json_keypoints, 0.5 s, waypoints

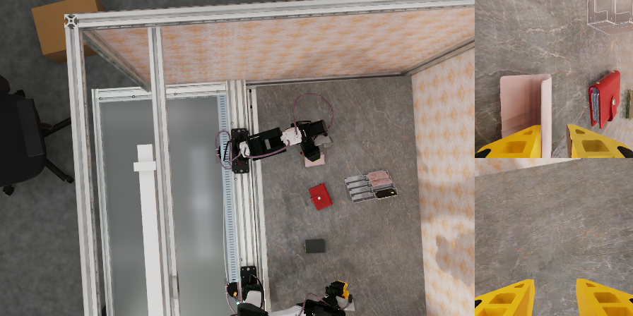R 388 -292 162, 76 27 -59, 15 -96 -24, 31. L 326 256 41, 43 -64 -64, 9 -67 74, 18. Camera -54 286 2000, 2 -1 -100, 100 -7 2
{"right": {"points": [296.4, -324.6, 232.0, 384.3, -267.9, 167.8, 391.9, -316.9, 155.3]}, "left": {"points": [274.8, 332.9, 117.2, 327.6, 243.0, 54.8, 324.1, 268.2, 26.9]}}

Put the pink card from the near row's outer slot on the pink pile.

{"right": {"points": [297.0, -288.0, 234.4, 369.1, -212.7, 166.0, 393.6, -275.3, 156.6]}, "left": {"points": [275.4, 357.1, 138.3, 328.7, 267.4, 76.1, 324.9, 292.6, 48.0]}}
